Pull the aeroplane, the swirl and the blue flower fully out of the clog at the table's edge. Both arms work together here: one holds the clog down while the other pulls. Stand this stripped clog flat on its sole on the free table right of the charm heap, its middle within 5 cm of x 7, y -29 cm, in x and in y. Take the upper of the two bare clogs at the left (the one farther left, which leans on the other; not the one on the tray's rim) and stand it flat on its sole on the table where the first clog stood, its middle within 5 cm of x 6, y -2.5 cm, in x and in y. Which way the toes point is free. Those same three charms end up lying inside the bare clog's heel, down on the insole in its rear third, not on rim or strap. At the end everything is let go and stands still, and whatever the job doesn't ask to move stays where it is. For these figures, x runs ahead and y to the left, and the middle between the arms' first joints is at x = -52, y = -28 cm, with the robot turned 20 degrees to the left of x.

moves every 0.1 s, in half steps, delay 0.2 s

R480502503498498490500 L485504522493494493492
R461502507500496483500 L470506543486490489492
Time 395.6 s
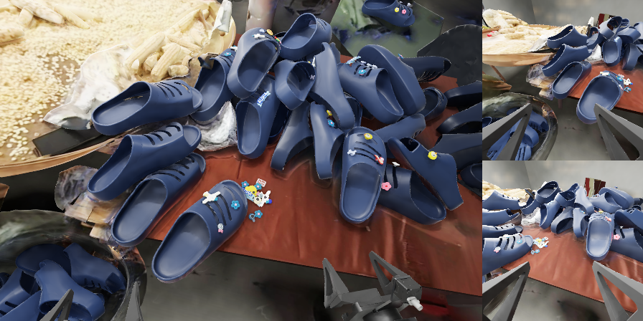C558 R566618276485532593599501516099e594634163 L455620261488535593599500512099e459633146

R420502512496490472488 L447498585478482482478
R397504519495488459488 L434506605470474474483
R370500521496484461485 L431508619468474470475
R369506519495484459491 L433516618465474470483
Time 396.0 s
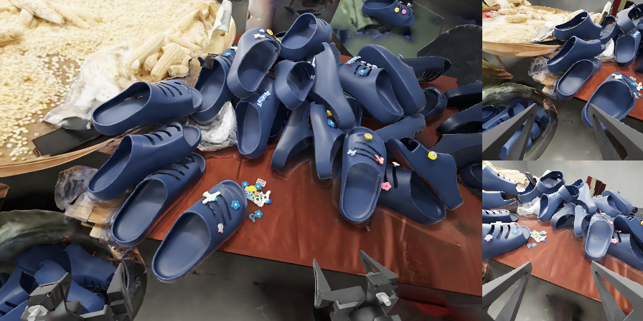C558 R559620277490538592596481518090e592634167 L447622271484550585597493523078e457631159

R372508519493484458486 L431524614462474470474
R373506521494484456491 L434526614461474471483
R373506521494486456487e452476595 L438540606462476473478
R372508519493486455491e448468599 L442554602465480476487
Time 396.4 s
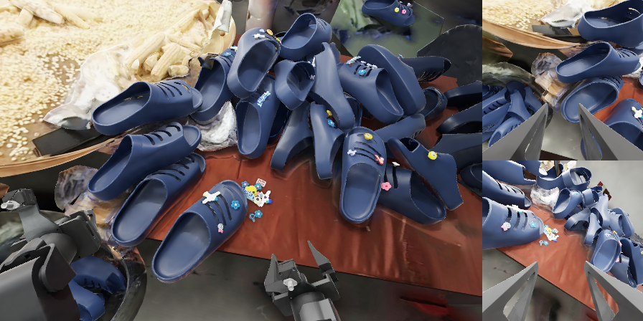C558 R536623280496545589582450528070e583633181 L433623294482572567588481544043e455621191

R373506523494482451486 L460584569476490485494
R373508521493486455491 L470604540484496493500
R375510522493486455487 L485586505486498495500
R418508514495490476491e458460565 L495550487487500496500e494492503
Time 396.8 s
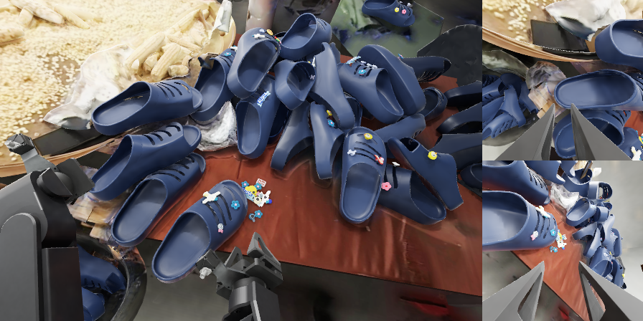C558 R514626284506550587557427538051e573627198 L424629314484581556580477556025e451603212

R427508519496492475500e458452565 L493508496
R458506515499494477500e477464550 L492496500e496498499
R460518537500500489500 L492496500
R465508522e478474529 L490496499e496498499
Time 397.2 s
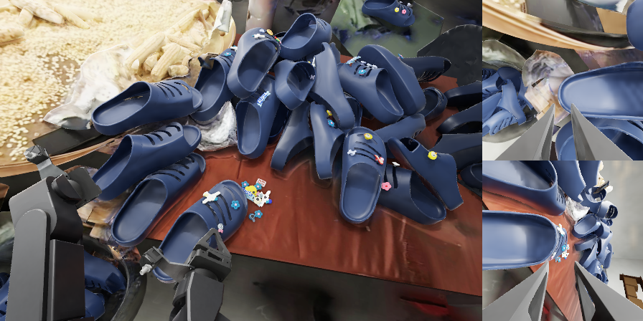C558 R498628287511551585537418544040e562620210 L424639313487586550579479557025e450601214

R478504509e491478527 L490496499e496498499
R470506524 L493496499
R472504526 L496496502
R488504516
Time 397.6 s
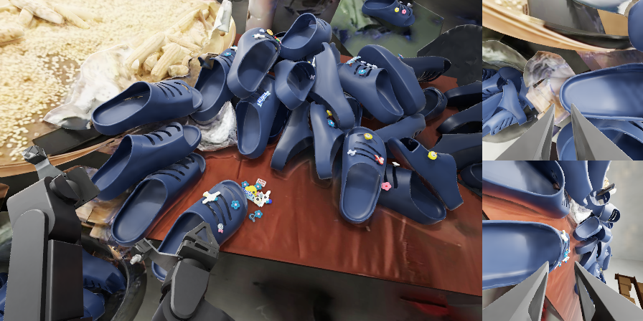C558 R493631290512551585535417544040e559615216 L423639313486586550579479558025e449601214

R486492500
R486486500
R486486500
R487486502
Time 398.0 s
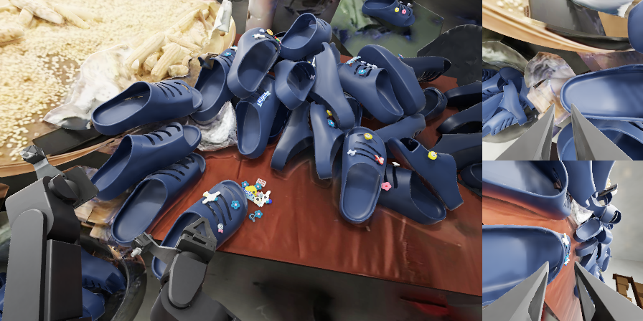C558 R492633293514551585533417544040e557613218 L423639313486585550579479558025e449600214

R490488502
R496492502
hold
hold
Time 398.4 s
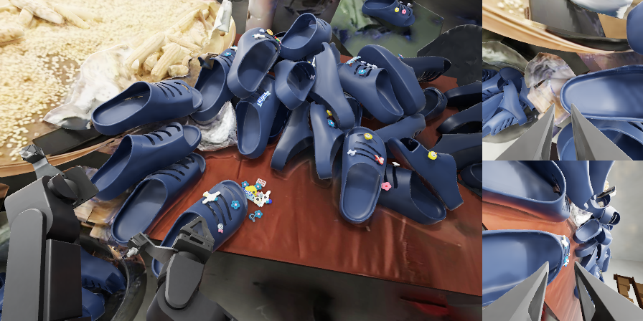C558 R491632293513551585534417544040e556613218 L423638313486585550579479558025e449600214

hold
R500504511 L495514511
R503510523501502501500 L488528524
R506518528 L492542520
R508524527500504497500 L498552511494502495500
R508524524e499478524 L507558498493502493500
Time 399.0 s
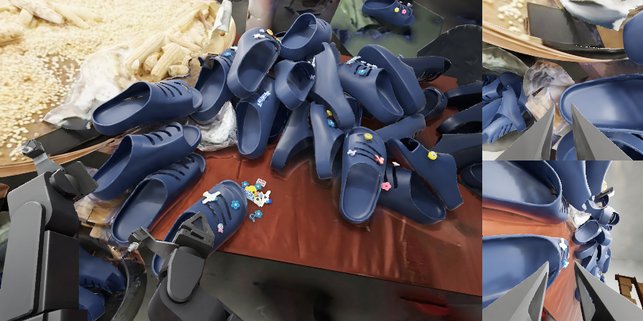C558 R491632296512550586536417543040e556612219 L420639318484583553580479557025e447596217

R506520522e502476527 L511558488490500493500
R511512527505498491500 L512544490497498492500
R515522519 L511532488500496489500
R516528518497502494500 L505528489502496489495
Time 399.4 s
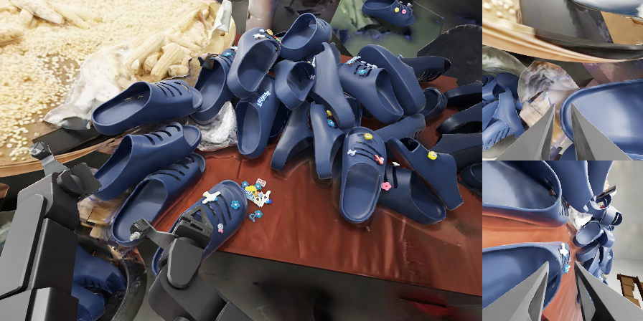C558 R490634301512549586538418542040e554608223 L420646320485584552579479557025e444588221

R515524519e502482518 L504530487504496487495
R513512515500502497491e506482520 L501534482502494489490
R509502508504498493491 L502538480502494489493
R508510500500498494479 L505530486501498493491
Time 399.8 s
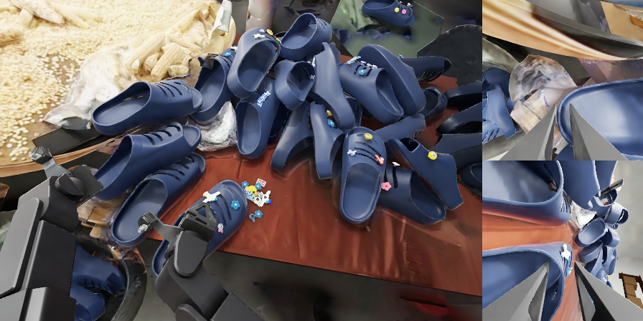C558 R491637304513551585539418543038e554606225 L421648320490583555576471558019e444588221

R508512500498500496484 L504518490498500496494
R510510501500500497479 L504512493499500499487
R510510501500500497487 L504512493499500499489
R510508501500500497491 L505512494499500499490
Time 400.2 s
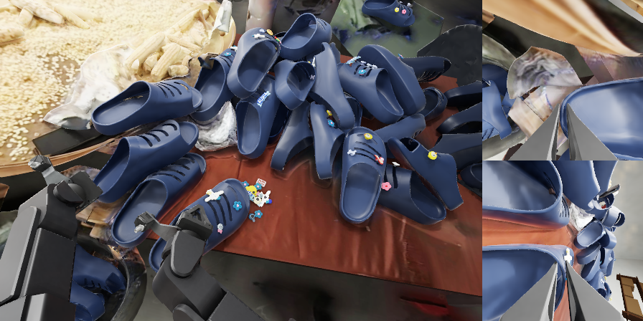C558 R490637304512550586537418543013e553604226 L421651318492583556574467559011e444590219

R511510500500500497492 L504512496499500499490
R510508501500500497492 L505512494
R510500501e509492511 L504500496
R510494501 L503492497
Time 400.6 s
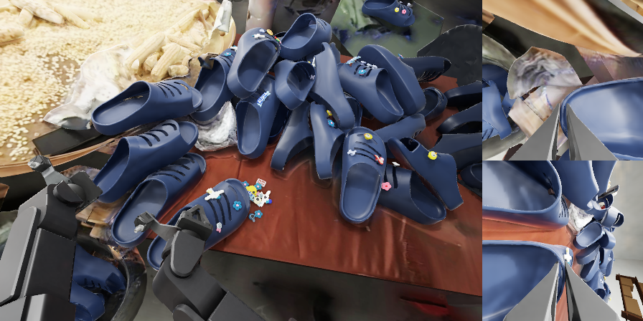C558 R490636304512549586537417542009e554604226 L421651318492583556574467559011e444591219

R509482503 L504480496
R503472500 L504466496
R503460500 L511448497509500503490
R499446501 L517434497509502503490
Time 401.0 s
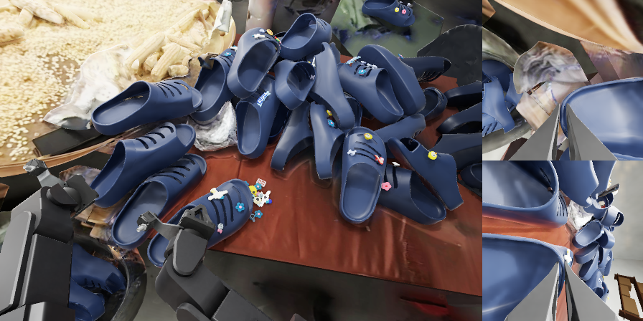C558 R492636304514550585535417543008e556603228 L420651315494585553573468560011e445595216

R496438502504498507493e519482521 L515424495510502504490
R497440503506498505493e519480521 L510424495507500504490
R502442507509496503493 L510432498507500504490
R497462503504498504493 L514456505507502504490
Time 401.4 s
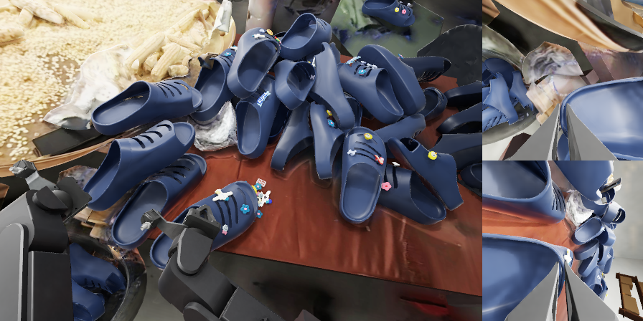C558 R495632303515552584536418545008e559602229 L421642310494585553573467560011e448603211

R494468500504498504493 L516468504506504503490
R496470499 L518476498
R499470501 L516472498
R499474501 L516470501
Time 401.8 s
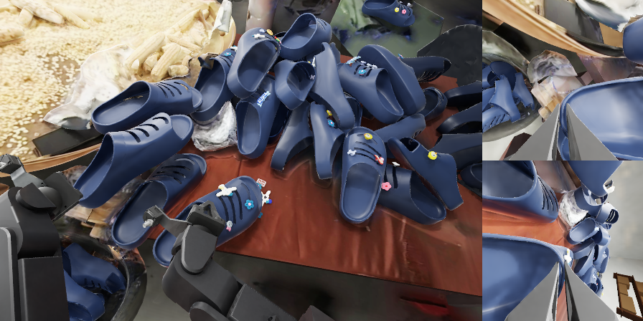C558 R496628304514551585535417544008e562602231 L420635308493584555573467560011e449605209

R497476500 L516474504
R496476499 L517478505
R497476500 L517480502
R497478500e506488511 L517480502
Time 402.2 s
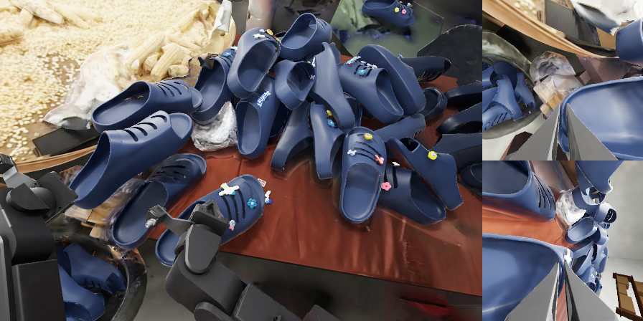C558 R498627304514550585535417543008e564602231 L420631307493583555573467560011e449606208

R494480500e505488510 L516484504
R493474504506498503493 L516488507
R489472503 L517492508
R487474502 L517494508
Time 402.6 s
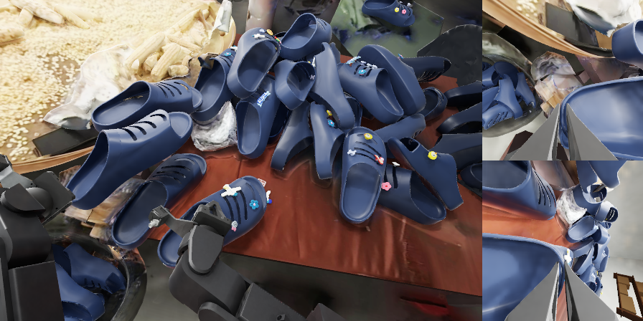C558 R499627303515551585535417544008e565601232 L420629306493583555573467559011e449607208

R490480502 L517496508
R493488499 L517494508
R496494499 L513496507
R496496499 L504496504
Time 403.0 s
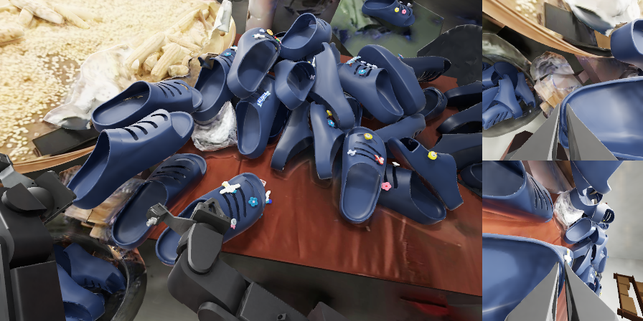C558 R498624304513550586536417543008e565600232 L421629306493583555573467559011e450607208

L500496503
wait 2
R520500499499496499493 L518498487502498504490
R535500498499490499493 L536496473504496507490
R565502498499486499493 L571496457509498511490
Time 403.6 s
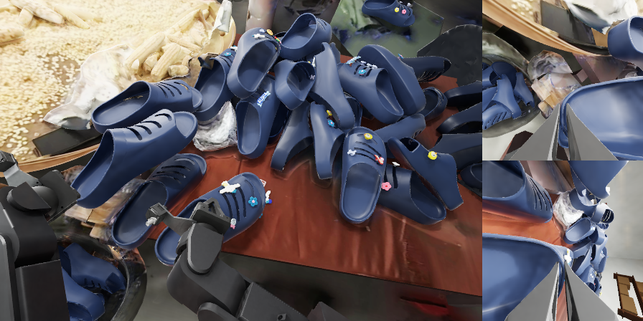C558 R498624303512550586536417543008e567600233 L423628306492583555574467559010e452608207

R588514495497486497493 L588498445509496514490
R595514490497484500493 L595490443513496512490
R591518482494480500493 L590480445515496514490
R594512482494478500493 L586478444513496515490e546540442
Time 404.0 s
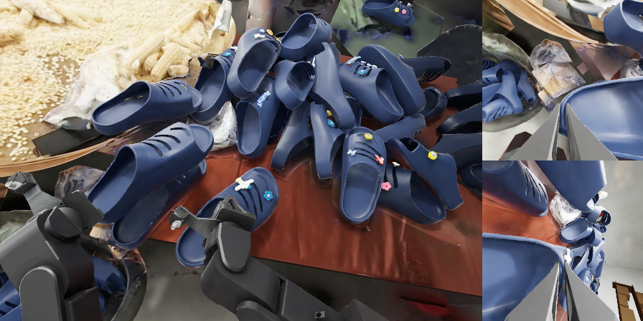C558 R509621304504550587530417546008e581600233 L435629297483580557574472561010e461617199

R599508486494480500493 L589482444515496514490e538536442
R600512487496482499493 L583504444508494515490
R593518486496480499493e604490460 L585522445503490511490
R587528486496486499493e585496457 L582548454496486507490
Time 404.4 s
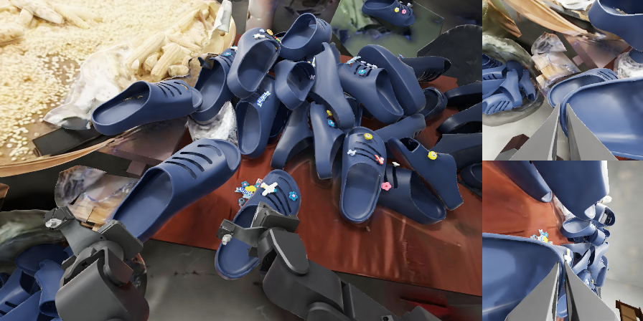C558 R526622302490552585522418553008e603598230 L451627285470573562573476564010e472626188

R583534488494494500493 L572564458492482506490e530510474
R570540489 L549574472487484507490e503504491
R566540491 L528580485483490515490
R556542493 L504576484483486509490
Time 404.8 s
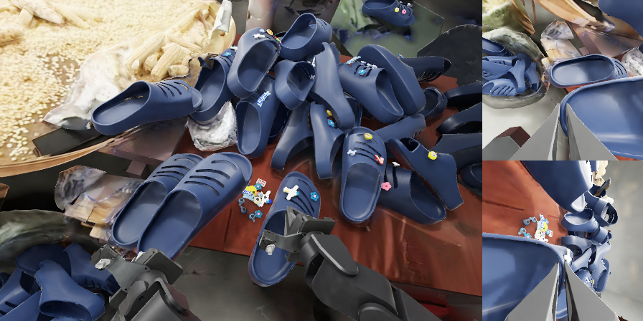C558 R542625301481553583516419556008e619596224 L466634276458571557565480573010e484629182

R552540494 L510568487485490505490e489496512
R537532496 L508542494490496502490e482496510
R527524498 L497512506495504506490
R517518497 L482496505
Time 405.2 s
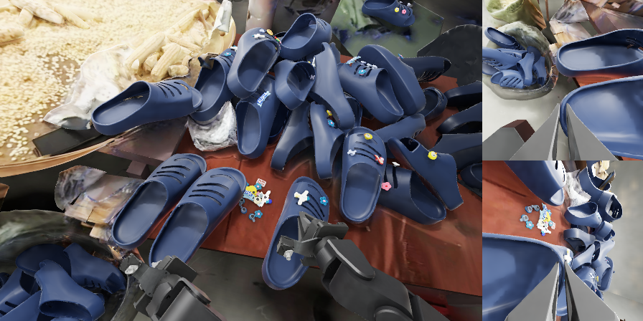C558 R549629300479553582516419557008e625595220 L469647273450574546559490580010e485628182

R514518497 L483496506
R514518497 L483496506
R514514497 L485496505
R511508500 L486498503
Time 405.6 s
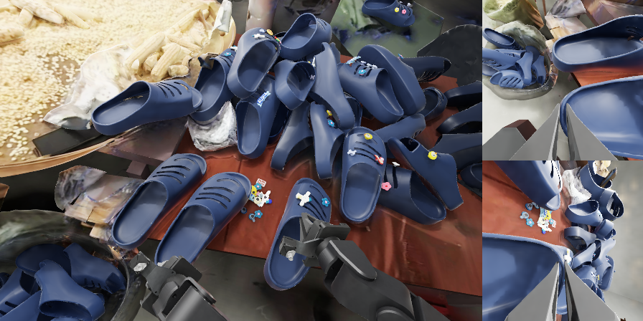C558 R550630300480554582516419557008e626595219 L470648273451574546560491579010e484628182

R507502501 L492500500
hold
hold
hold
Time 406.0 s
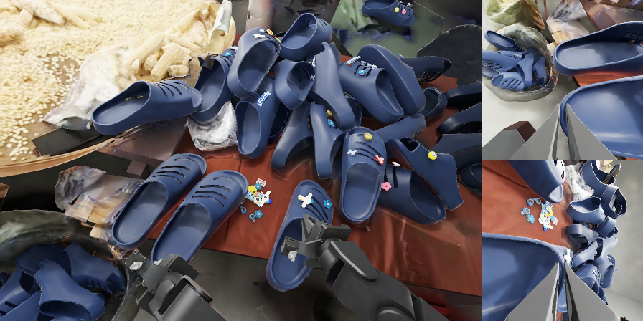C558 R552631300481555582516420557008e626595219 L469647274450573546560491580010e483628183

R499508499 L500504500500498500490
R499514499 L499506499501494501490
R497520497 L500512500500492500490e481494518
R494522497 L507516501499492499490e478490523
R491520497501500501493 L502508507497500509490
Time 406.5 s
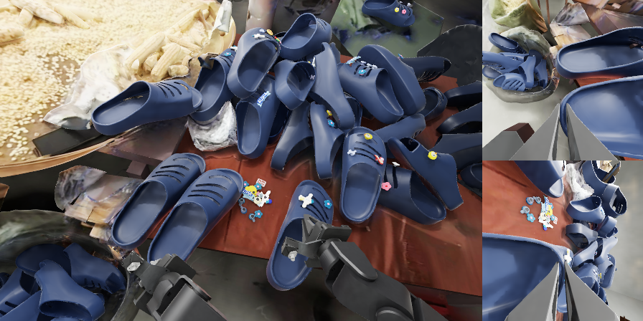C558 R552632300481554582516419557008e626596218 L467647274447572545558492581010e483628183

R490520496 L506514503
R490520493 L508516500496500502490
R489518495 L508516497e485496510
R486518495 L511514500497502500490e483494512
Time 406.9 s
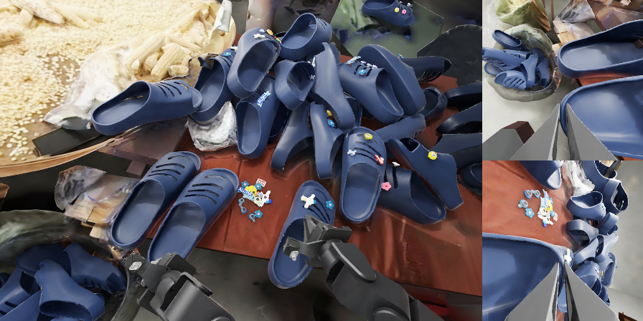C558 R555635301483553583517419555008e626597217 L466650274445572542554493584010e480627186

R484518493 L504508501496504504490
R483516492 L504510496
R484516491 L506510497
R484516491496496502538 L507510496497502500518
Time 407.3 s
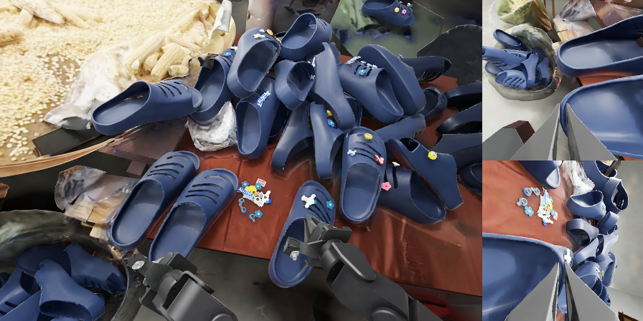C558 R555636301483552584518418555008e626597217 L467651274444572541554494584010e478626188

R481516491496496502538 L505510494497502500518
R484516491497498500529 L505512494497502500515
R484512491497498500509 L504508496
R489506495 L503508494
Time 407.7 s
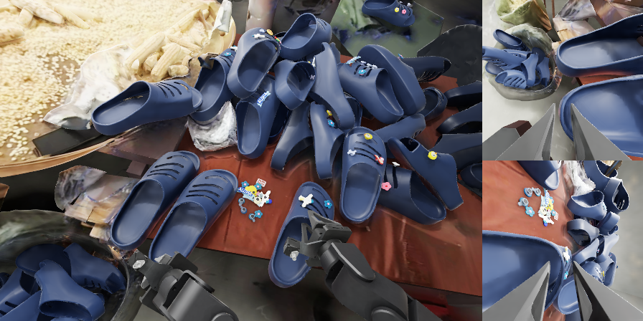C558 R555637301483552583517418555040e626597217 L467651274444572541554494584025e478626188

L503506497
L501504496
L501504496
L501504496
L500504497
hold
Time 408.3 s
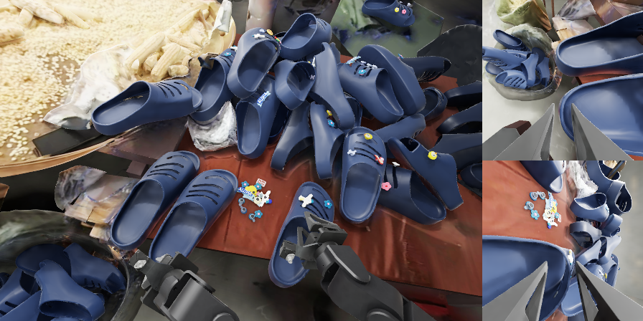C558 R553638300482553583517419556044e625598217 L467651274444572541554495584026e478626188

hold
hold
R488484481 L507482496499504499500
R476470458 L514462491499510499500
R469456454497504509500 L517448494506516503500
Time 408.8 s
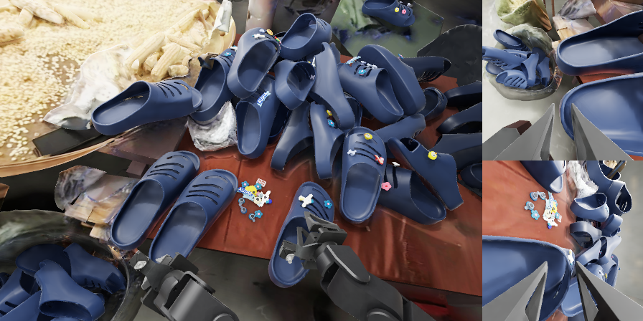C558 R553638300483554583517419556044e625598217 L468652273445573540554496584026e477626188

R479460458491514516500 L520446497509518503500
R502470486487528523500 L528454494507524501500
R511472505485534530500 L532454495507528504500
R522480515482538530500 L534458493510532507500e460504484
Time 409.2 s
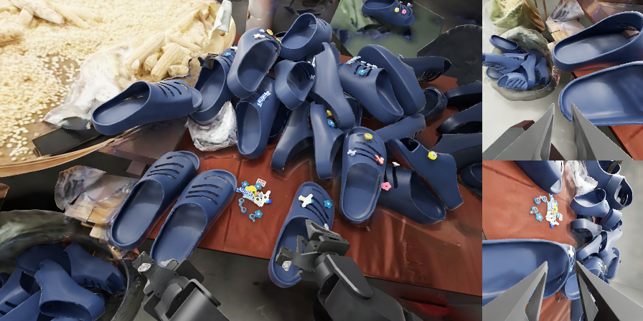C558 R551633294489558581526423558044e625600216 L472645271449573546564496577026e474627185

R529484519482542527500 L539466496510536504500e456502486
R529486519482542527500 L539468496510538507505
R529490519481540529500 L542470496509536505505
R532490522480540527500 L545470496509538505500
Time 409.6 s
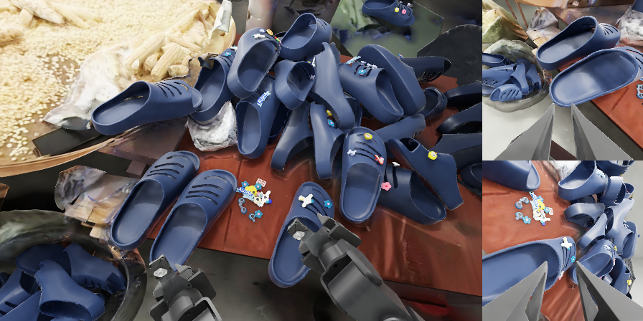C558 R555628296499566575556438555044e620604215 L480639270460569560581496559027e467628182

R533490523480542527500 L542470499510538504500
R530490526482542527500 L538472500509536505500
R526484530484542529500 L541476500509536505500
R528488535484542529500 L555480511511536505500
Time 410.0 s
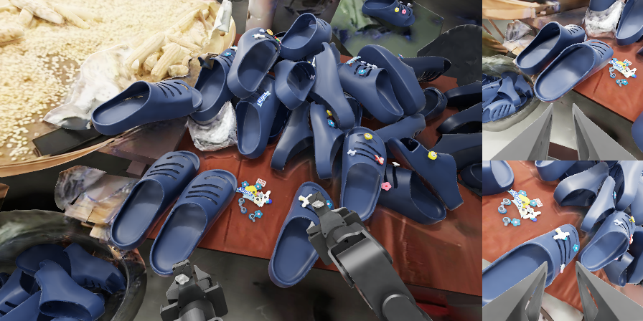C558 R561628299506577563581459542044e615607216 L489635270475565572594498534030e461628180

R529494536482542527500 L566482518513534507500
R531502534481542526500 L579486527513534507500
R529506536482542527500 L582484536514532508500
R529512536481544529500 L581490546513532510500
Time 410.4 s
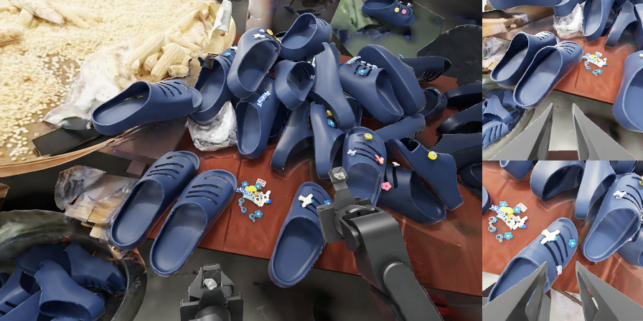C558 R565628303508585552595478522044e608608219 L499634271491561579599500512030e457627179

R529518536480544527500e477476533 L586498548512532508500
R527518536481542526500e483470536 L589498548513530507500e532486544
R531516534482538522500 L592498548513530507500e535484547
R519522526486528520500 L583500546510528507500
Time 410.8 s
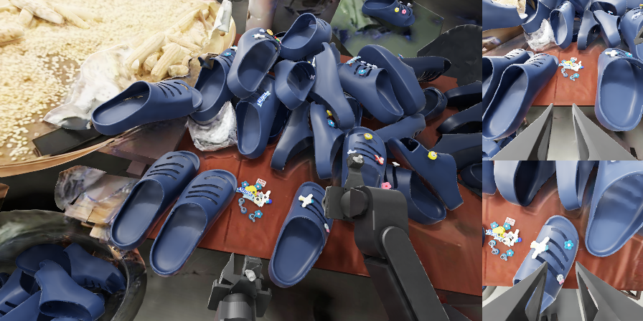C558 R571632310504593535599500489044e601606224 L517634279509552585599507485030e459625186

R512528519490520513500 L576500544510526507500
R505534510493512507500 L563494541509522505500
R499534507499504504500 L560496535509520505500
R499516504e504494504 L539490526506512503500
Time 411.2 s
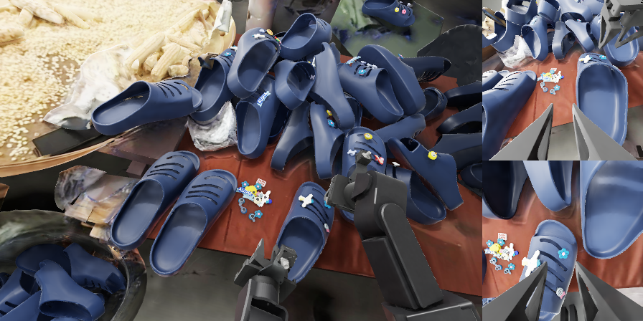C558 R574638314500596527596508472044e598603228 L532636286524547585593513466030e463622194

R500506500e510492504 L517490514
R511498502 L510486507
R511494505 L510484507
R511494505 L510484507
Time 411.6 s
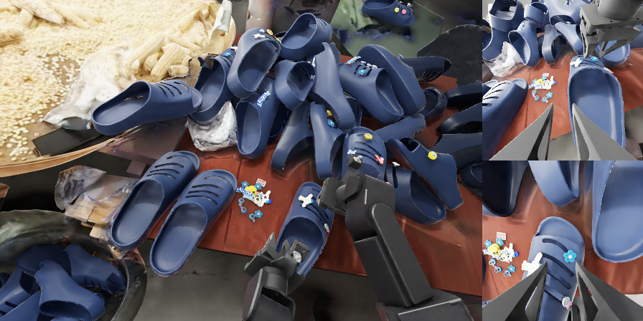C558 R571642314497596527595510472044e597603229 L537637289529546584590516460030e465620198

R511492505 L510484507
R511492505 L510486507
R513492504 L509490505
R509494503 L503496503
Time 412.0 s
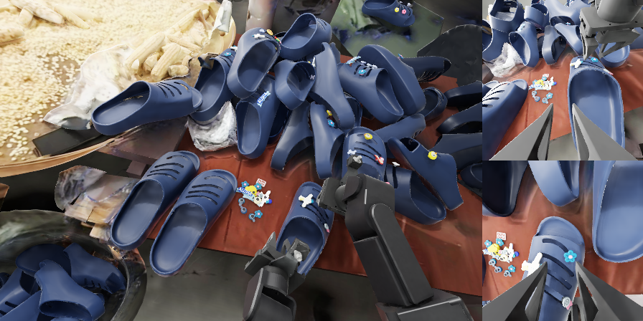C558 R571642314497596527595511472044e597603229 L537636289529545584590516460030e465619198

R503498500
R499498501
hold
R500502500500502500500 L509514514501500501500
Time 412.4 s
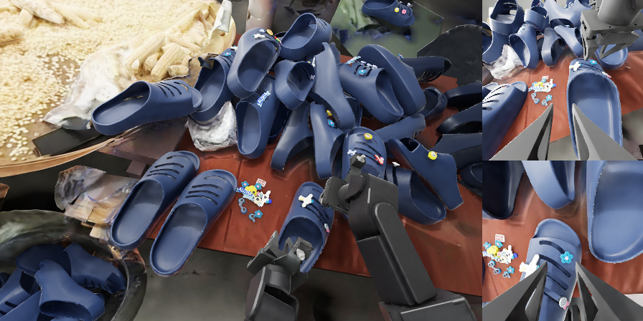C558 R573641314498596527595510471044e598602229 L538635290530545584590516460030e467619199

R501506501 L519528526503502503500
R501510501497502500500 L526540533
R501514499 L522542535
R500514500499504501500 L515536534
R497514500 L507528531
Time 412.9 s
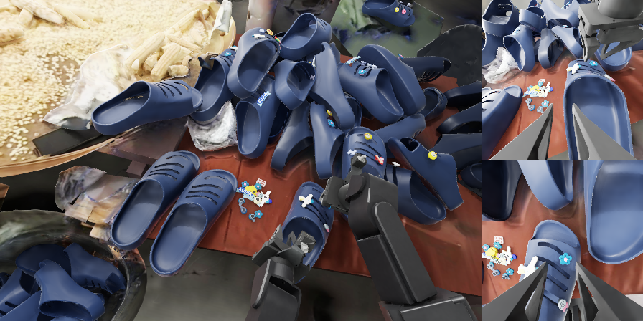C558 R574642315498596527595510470044e598602229 L542639295531543585589517459030e471617202

R497516497497504500500e503492506 L501516520499500501486e506482522
R499518499e504490507 L497506509499500501486e496486516
R506514500498502496500 L493502502502500504476
R511512500 L492504500501498501484
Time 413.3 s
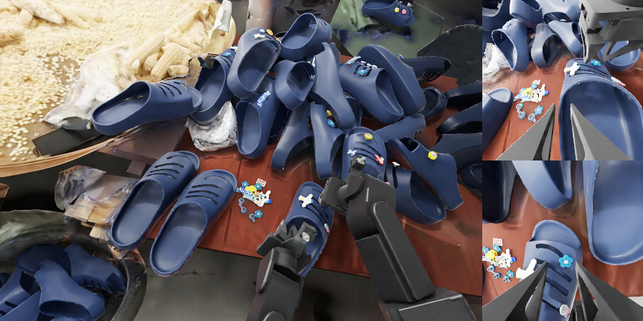C558 R573644315498596527594511467044e598601230 L546643299532544584589517458020e475614206

R508514500497504500500 L493508499499498501494
R508516500 L491510497499500501494
R506512500 L493510499500500500494
R504512496 L491510497
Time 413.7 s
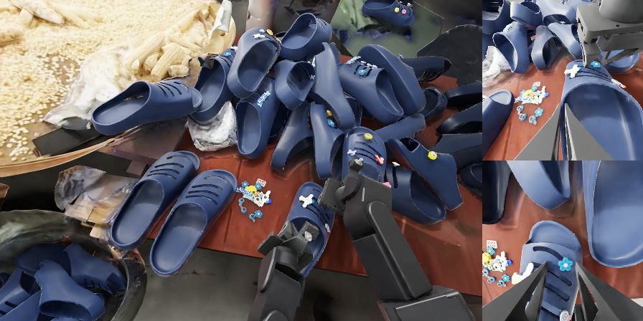C558 R574646315499596526594510466044e597601230 L546642300531544584589517458006e475614207

R504512496 L492508500e492494506
R504512496 L492508500e492494506
R504512496497504500460 L493508499
R504512496497504500460 L492508500
